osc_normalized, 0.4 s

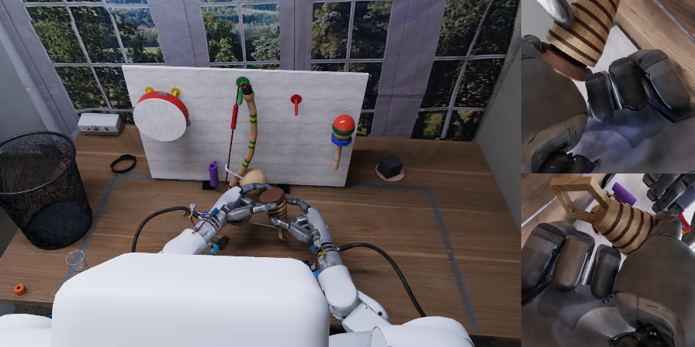R 529 -80 128, 39 91 -14, -89 41 20, 54, tips -51 -138 228, -49 -207 229, -17 -149 123, 4 -150 118, 19 -160 112. L 541 -66 163, 0 -99 -13, 94 4 -34, 61, tips -75 126 226, -79 204 225, -34 144 125, -13 145 122, 3 153 114. Camera -144 -37 954, 71 0 -71, 0 -100 0

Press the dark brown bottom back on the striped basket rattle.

[0.000, 0.000, 0.000, 0.000, 0.000, 0.000, 0.76, 0.000, 0.000, 0.000, 0.000, 0.000, 0.000, 0.000, 0.000, 0.000, 0.000, 0.000, 0.000, 0.000, 0.000, 0.000, -0.002, -0.001, -0.006, 0.000, 0.000, 0.000, 0.63, 0.000, 0.000, 0.000, 0.000, 0.000, 0.000, 0.000, 0.000, 0.000, 0.000, 0.000, 0.000, 0.000, 0.000, 0.000]
